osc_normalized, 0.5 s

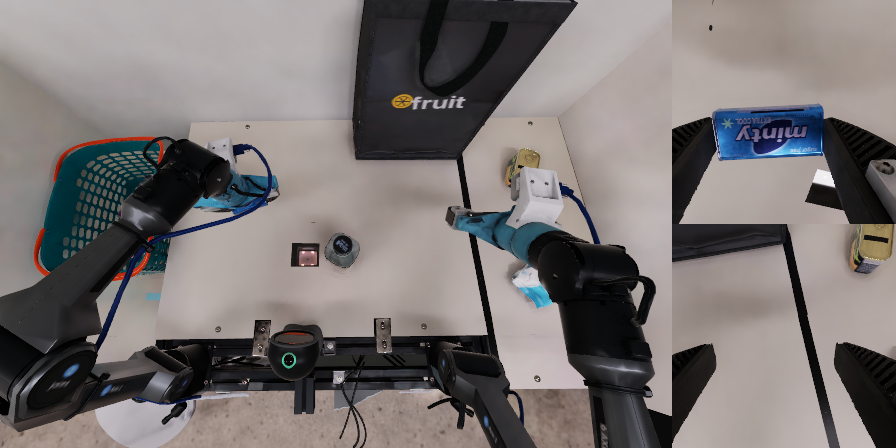R 277 -332 321, 54 -10 -84, -17 -99 1, 93. L 343 157 250, 21 4 -98, 24 -97 1, 79. Camera 112 -43 812, 30 0 -95, -1 -100 0

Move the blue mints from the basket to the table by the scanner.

[0.000, 0.000, 0.000, 0.000, 0.000, 0.000, -1.00, -0.066, -0.397, -0.157, 0.035, 0.031, -0.288, 0.18]
